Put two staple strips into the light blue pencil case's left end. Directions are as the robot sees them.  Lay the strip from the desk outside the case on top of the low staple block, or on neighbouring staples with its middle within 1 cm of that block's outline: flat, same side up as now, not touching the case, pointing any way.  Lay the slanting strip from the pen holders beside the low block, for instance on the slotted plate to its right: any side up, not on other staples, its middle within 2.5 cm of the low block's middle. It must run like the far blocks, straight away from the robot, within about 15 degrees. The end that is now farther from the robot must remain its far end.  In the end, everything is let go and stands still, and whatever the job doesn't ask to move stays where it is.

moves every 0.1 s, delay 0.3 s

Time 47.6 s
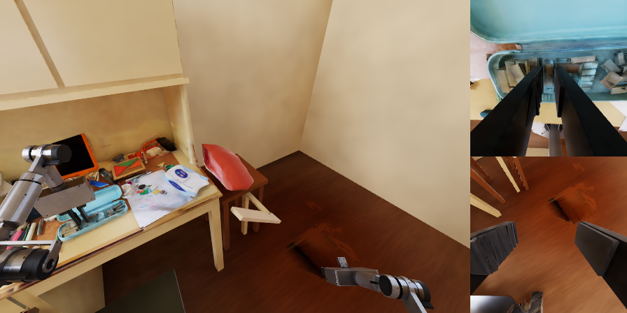C535 R601707347499586550600501500072e606633238 L360653369500600500582500558014e376603304 E500535

L501480499
L502475497
L504472493
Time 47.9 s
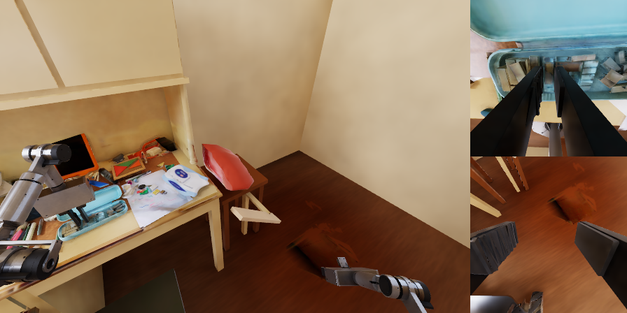C535 R601707347499586550600501500072e606633238 L360652368500600500582500558014e376603305 E500535

L506471490
L506476491501500500515
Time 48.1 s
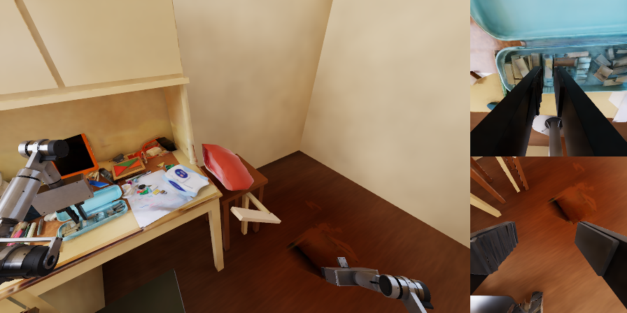C535 R601707347499586550600501500072e606633238 L361647368501600500582500558014e376602306 E500535

L505482492501500500515
L503490496
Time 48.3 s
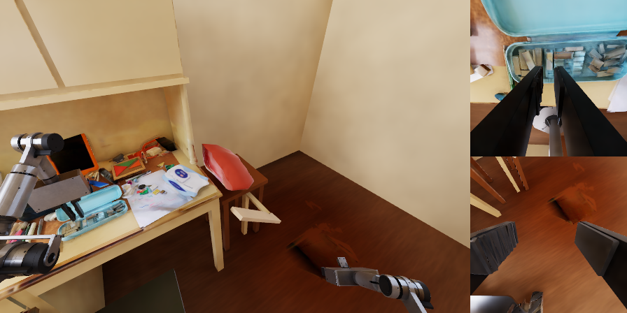C535 R601707347499586550600501500072e606633238 L362641365501600500582500558014e376601306 E500535

L501498500
hold
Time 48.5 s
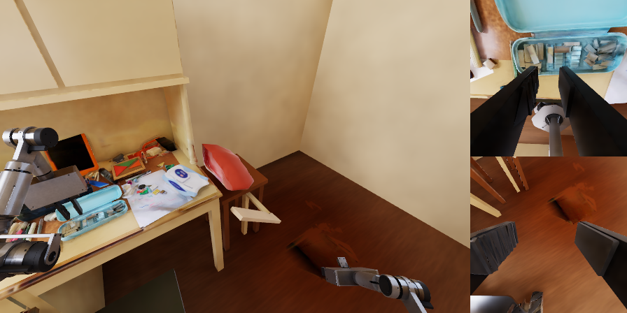C535 R601707347499586550600501500072e606633238 L363636363500600500582499558027e376601307 E500535

hold
hold
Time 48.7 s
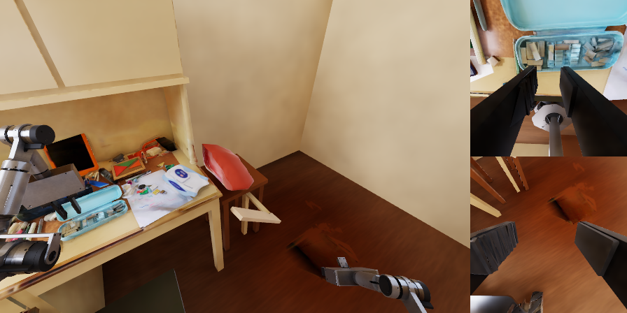C535 R601707347499586550600501500072e606633238 L363634363500600501582499558029e377600307 E500535

hold
hold
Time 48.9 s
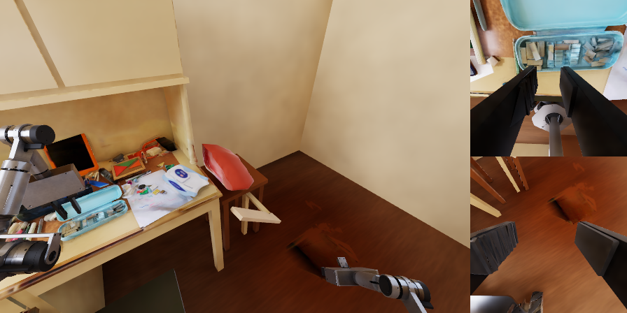C535 R601707347499586550600501500072e606633238 L363634363500600501582499558029e377600307 E500535

hold
hold
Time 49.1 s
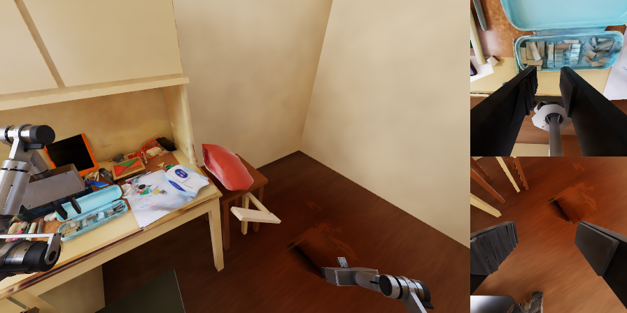C535 R601707347499586550600501500072e606633238 L363634363500600501582499558029e377600307 E500535

hold
hold
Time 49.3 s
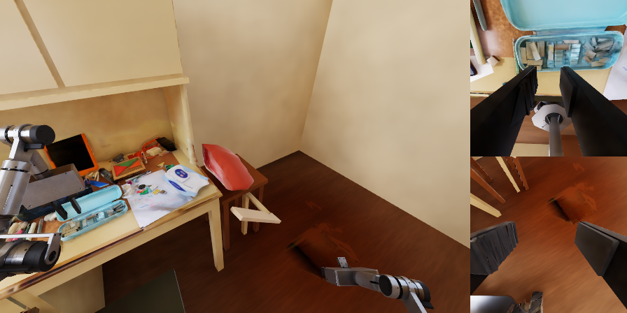C535 R601707347499586550600501500072e606633238 L363634363500600501582499558029e377600307 E500535

hold
hold
